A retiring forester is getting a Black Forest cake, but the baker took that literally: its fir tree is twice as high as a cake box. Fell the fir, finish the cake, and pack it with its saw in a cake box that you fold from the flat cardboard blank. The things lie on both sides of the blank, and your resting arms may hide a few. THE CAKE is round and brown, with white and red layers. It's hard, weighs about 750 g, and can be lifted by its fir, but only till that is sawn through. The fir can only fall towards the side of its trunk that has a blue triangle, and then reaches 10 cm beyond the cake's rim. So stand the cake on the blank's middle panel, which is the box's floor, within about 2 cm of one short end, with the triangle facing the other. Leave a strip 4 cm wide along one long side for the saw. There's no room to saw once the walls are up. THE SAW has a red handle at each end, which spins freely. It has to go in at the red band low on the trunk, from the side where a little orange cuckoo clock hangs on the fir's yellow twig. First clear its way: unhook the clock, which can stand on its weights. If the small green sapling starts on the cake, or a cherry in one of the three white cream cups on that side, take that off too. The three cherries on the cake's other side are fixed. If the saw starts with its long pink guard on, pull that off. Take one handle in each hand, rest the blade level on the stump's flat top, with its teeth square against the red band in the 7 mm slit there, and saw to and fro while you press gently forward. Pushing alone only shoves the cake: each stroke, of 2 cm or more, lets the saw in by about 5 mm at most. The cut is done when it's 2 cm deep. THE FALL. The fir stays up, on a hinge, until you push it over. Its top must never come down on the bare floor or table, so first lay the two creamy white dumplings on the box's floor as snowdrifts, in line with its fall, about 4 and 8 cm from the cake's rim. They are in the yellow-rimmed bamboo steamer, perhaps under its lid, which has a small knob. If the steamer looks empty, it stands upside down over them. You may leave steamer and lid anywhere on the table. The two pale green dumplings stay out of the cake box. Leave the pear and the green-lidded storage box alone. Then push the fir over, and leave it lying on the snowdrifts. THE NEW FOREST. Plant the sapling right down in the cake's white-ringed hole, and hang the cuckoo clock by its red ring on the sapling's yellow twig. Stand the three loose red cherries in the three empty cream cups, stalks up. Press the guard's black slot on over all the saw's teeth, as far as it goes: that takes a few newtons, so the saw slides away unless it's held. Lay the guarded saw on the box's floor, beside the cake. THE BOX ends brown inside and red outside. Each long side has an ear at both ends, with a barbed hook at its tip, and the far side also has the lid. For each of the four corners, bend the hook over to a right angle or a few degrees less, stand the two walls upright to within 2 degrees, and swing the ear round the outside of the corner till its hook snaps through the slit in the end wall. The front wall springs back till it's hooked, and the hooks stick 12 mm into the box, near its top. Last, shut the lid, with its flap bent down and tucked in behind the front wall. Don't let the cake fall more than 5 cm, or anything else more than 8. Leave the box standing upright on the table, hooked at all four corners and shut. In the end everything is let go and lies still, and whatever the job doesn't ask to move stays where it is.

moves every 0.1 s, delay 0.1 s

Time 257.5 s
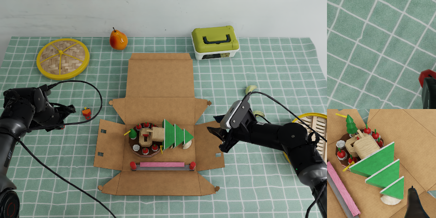C562 R539668328437563546559500581035 L423684334498599516590495543003

L532500493499505499500
L531500492500505499500
L535499491500506499500
L542498491500507498500
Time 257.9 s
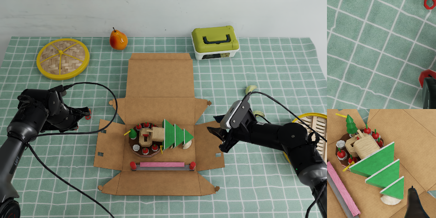C562 R539668328437563546559500581035 L434682333501598517593493536003

L531500492500505499500
L531500492500505499500
L535499492501506499500
L541499490501508499500
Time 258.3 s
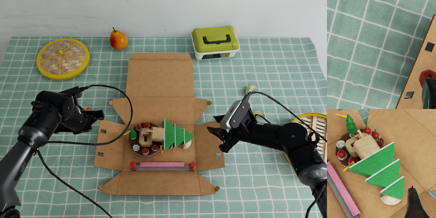C562 R539668328437563546559500581035 L446681331504598519595491529003

L529499492501506500500
L529500493501506500500
L534501494502508500500
L538502494503509500500
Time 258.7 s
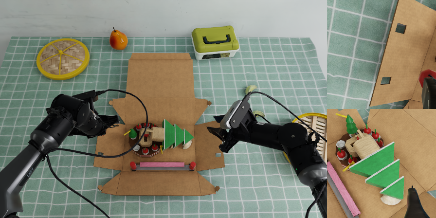C562 R539668328437563546559500581035 L457680327507598519597489521003

L539506496504509501500
L539511498504509502500
L535519500503509504500
L531525501502508505500
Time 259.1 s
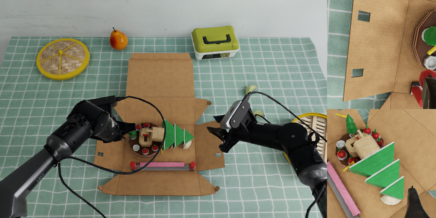C562 R539668328437563546559500581035 L470682324508598520599489510003

L520520503502505504500
L515521503501504504500
L511523502500504504500
L510525501500504504500
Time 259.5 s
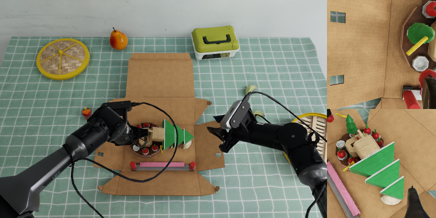C562 R539668328437563546559500581035 L476687324506598521600493504003

L509524501500504504500
L507519500500503504500
L505517500500502503500
L504516500500502503500
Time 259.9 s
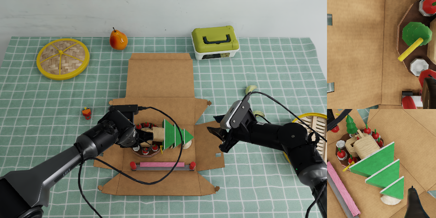C562 R539668328437563546559500581035 L479692324504598520600496501003

L503517500500502503500
L503517500499502503500
L503516499499502503500
L503515499499502503500
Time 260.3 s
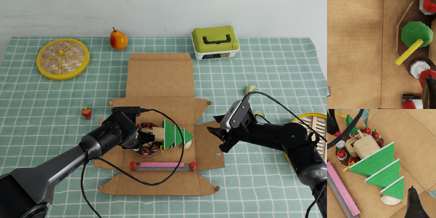C562 R539668328437563546559500581035 L479695324502598520600498499003

L503512499
L502510500
L501508500
L501507500
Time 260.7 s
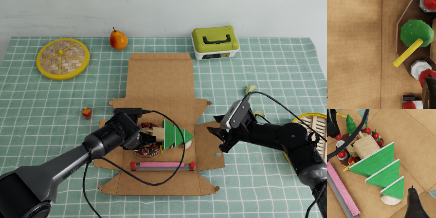C562 R539668328437563546559500581035 L480697324501598519600499499003

L501507500
L501507500
L501506500
L500504500
L500502500
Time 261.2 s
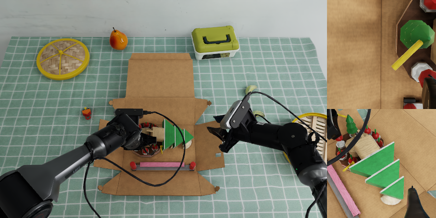C562 R539668328437563546559500581035 L480698324500598519600500498003

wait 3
L500503499
L500505498
L500507498
L500508499
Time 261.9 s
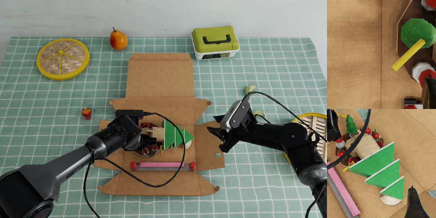C562 R539668328437563546559500581035 L480699323500598519600500498003

L500508500
L500507501
L500504501
hold
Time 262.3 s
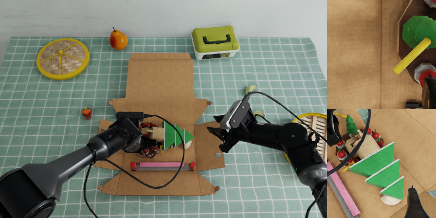C562 R539668328437563546559500581035 L480702323500598519600500498003

hold
hold
L500500500500499500514
L500500500500499500507
hold
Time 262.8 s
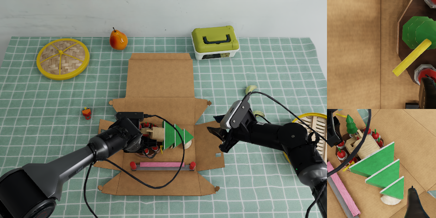C562 R539668328437563546559500581035 L480702323500598519600500498010

hold
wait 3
L500494499
L500487499
L500477497
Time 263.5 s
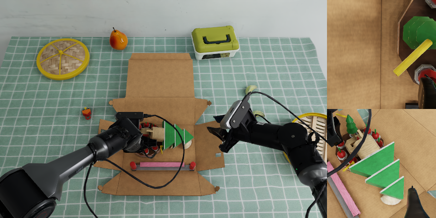C562 R539668328437563546559500581035 L480702323500598519600500498009

L500467495
L500467494
L500472493
L500482495
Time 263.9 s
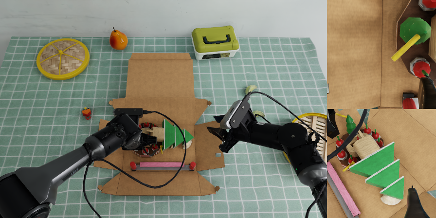C562 R539668328437563546559500581035 L480695323499598520600501499009

L501488496
L501492497
L501493498
L501493498
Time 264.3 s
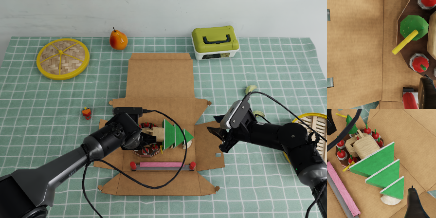C562 R539668328437563546559500581035 L480693322499598520600501499009

L501493498
L501494498
L501497498
L501499499
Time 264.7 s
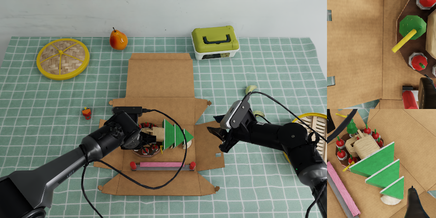C562 R539668328437563546559500581035 L480691322499598520600501499009

hold
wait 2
L494498508503499500500
L488496515506497500500
L479496525510494501507
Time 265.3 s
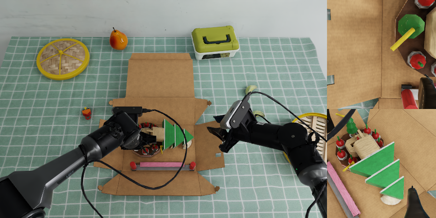C562 R539668328437563546559500581035 L480690322500598520600500499009

L471497533513491502507
L473499531512492502500
L473501529511492503500
L472503529510492503500
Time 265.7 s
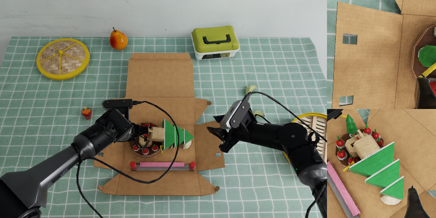C562 R539668328437563546559500581035 L473689330497595530600502506015

L469506529510491503508
L467509529510491504508
L465514529509491504510
L463517528509492504507
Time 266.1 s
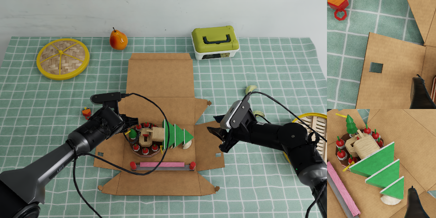C562 R539668328437563546559500581035 L463690339490591540599503516024

L463518526508492504500
L463518525507492504507
L462519524507493503506
L463519522507493502500
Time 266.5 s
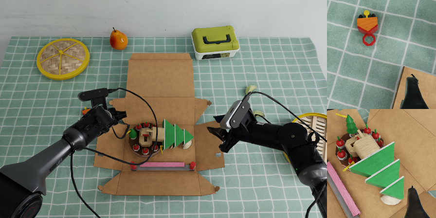C562 R539668328437563546559500581035 L452694347483587546596505526034

L475515515505496501500
L478514511503497501506
L479514509503498501506
L479515508502498501500
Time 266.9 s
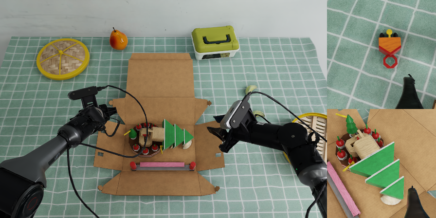C562 R539668328437563546559500581035 L443697352479584550595505532039

L480514507502497501500
L484513506
L489511504
L490511502500499500500
